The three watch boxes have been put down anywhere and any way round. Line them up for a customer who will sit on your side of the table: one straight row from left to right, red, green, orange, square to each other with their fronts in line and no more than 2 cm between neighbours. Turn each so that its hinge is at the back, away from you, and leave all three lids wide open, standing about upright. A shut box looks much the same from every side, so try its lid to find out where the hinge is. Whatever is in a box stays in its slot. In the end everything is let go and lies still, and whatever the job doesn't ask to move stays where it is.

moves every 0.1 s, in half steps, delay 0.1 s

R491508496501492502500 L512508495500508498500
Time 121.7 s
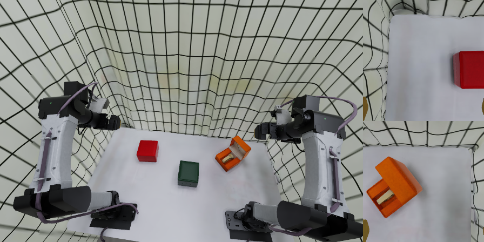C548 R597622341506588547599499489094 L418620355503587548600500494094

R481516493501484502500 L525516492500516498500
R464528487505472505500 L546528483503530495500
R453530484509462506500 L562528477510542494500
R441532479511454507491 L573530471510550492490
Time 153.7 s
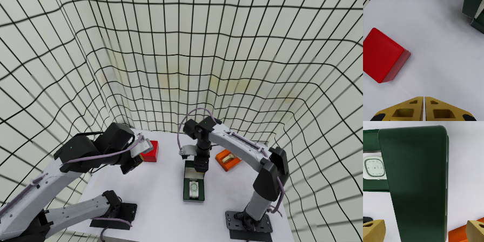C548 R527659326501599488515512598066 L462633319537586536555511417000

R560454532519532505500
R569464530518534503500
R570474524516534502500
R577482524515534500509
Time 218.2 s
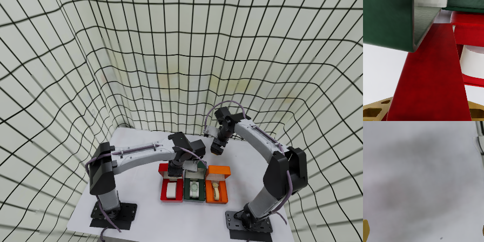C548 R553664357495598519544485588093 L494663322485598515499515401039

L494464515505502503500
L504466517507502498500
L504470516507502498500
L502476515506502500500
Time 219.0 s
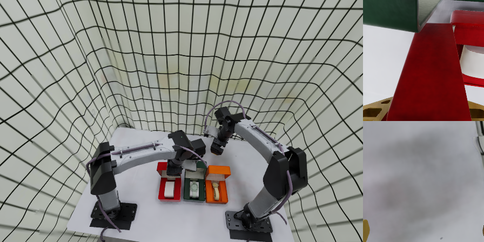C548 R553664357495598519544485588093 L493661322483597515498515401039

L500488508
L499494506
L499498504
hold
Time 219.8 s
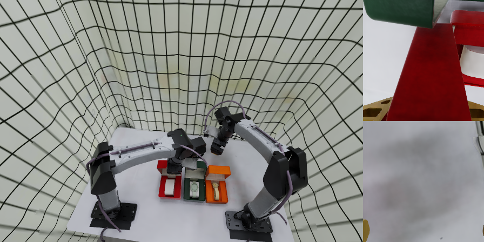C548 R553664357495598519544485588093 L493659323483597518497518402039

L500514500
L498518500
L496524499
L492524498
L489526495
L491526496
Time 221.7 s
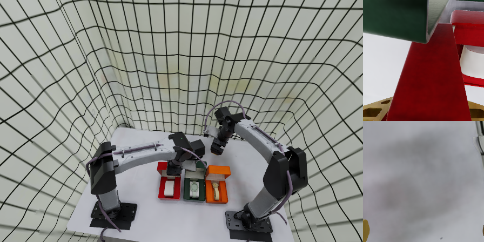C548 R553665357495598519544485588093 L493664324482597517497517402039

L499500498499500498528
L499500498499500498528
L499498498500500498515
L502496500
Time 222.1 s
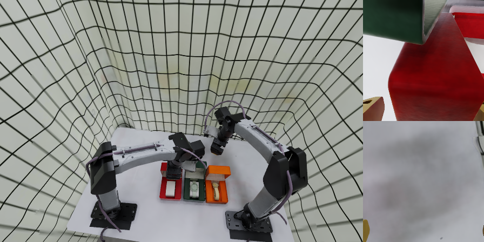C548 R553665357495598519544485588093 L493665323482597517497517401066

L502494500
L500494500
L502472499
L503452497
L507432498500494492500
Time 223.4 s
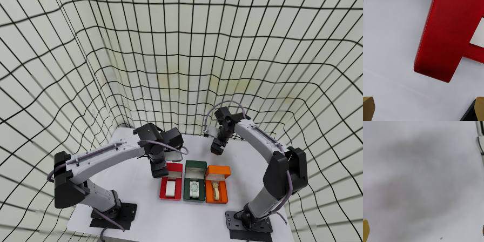C548 R553665357495598519544485588093 L477650322499599516527516405085

L464500487492474483507
L468502490491476485507
L465500491493476486500
L473498491495480486500
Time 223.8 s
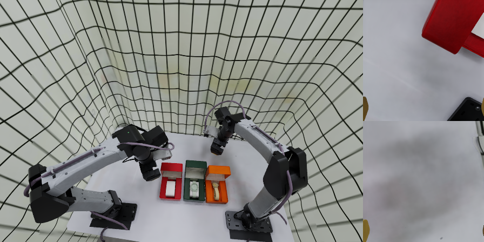C548 R553665357495598519544485588093 L469649321506599516542512410094

L483500494495486488500
L489504495494488492500
L489506495493488494500
L489506495494488492500
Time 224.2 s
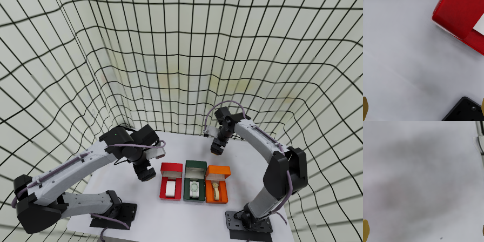C548 R553665357495598519544485588093 L464648320511598517549509413094

L489504495494488492500
L489504495494490492500
L491504496493490494500
L497506497493494496500
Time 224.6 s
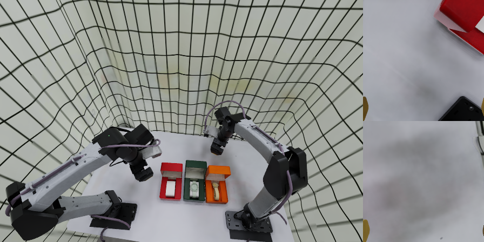C548 R553665357495598519544485588093 L462648320514598517553507416094

L503506497494496499500
L505508497494498499500
L505506497494498499500
L505506497
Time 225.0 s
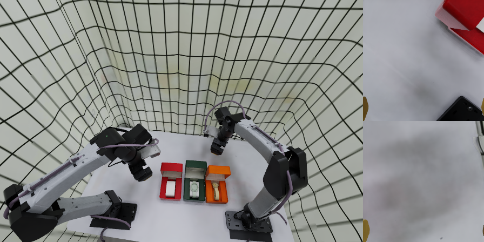C548 R553665357495598519544485588093 L461648320515598517555506417094

L504504499
L502504500
L502504500
L502504500
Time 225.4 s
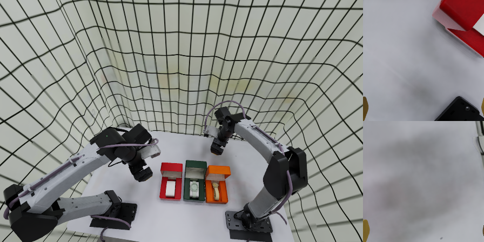C548 R553665357495598519544485588093 L461648319516598515555504417094

hold
hold
hold
hold
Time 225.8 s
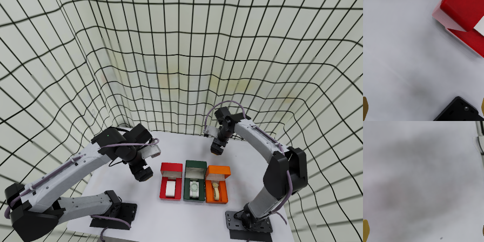C548 R553665357495598519544485588093 L461649320515598514556504417094

hold
hold
hold
hold
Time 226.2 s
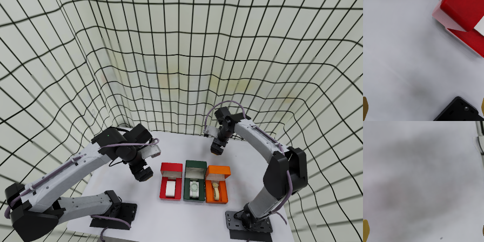C548 R553665357495598519544485588093 L461649320515598514556504417094

hold
hold
hold
hold
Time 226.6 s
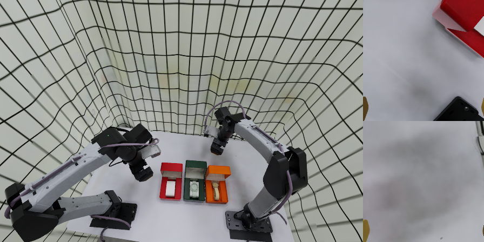C548 R553665357495598519544485588093 L461649320515598514556504417094

hold
hold
hold
hold
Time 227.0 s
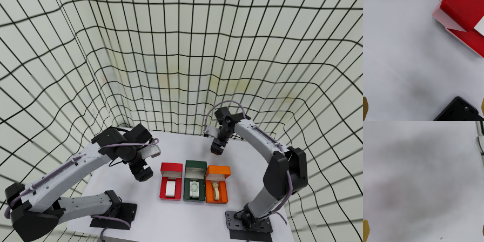C548 R553665357495598519544485588093 L461649320515598514556504417094

done
